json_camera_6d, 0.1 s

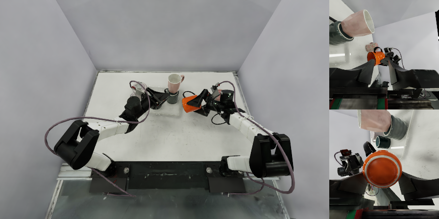R 161 -19 813, -73 -25 64, 51 41 75, 83. L 6 -71 759, 68 -63 38, 20 -34 -92, 44. Camera 858, 0 -51 -86
{"right": {"position": [0.161, -0.019, 0.813], "rotation": [0.454, -0.874, 0.171, 0.512, 0.414, 0.752], "gripper": 0.083}, "left": {"position": [0.006, -0.071, 0.759], "rotation": [-0.706, -0.701, 0.101, 0.204, -0.338, -0.919], "gripper": 0.044}}

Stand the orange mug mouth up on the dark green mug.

{"right": {"position": [0.129, -0.028, 0.799], "rotation": [0.481, -0.835, 0.268, 0.331, 0.456, 0.826], "gripper": 0.064}, "left": {"position": [0.000, -0.061, 0.760], "rotation": [-0.729, -0.648, 0.220, 0.074, -0.393, -0.916], "gripper": 0.046}}
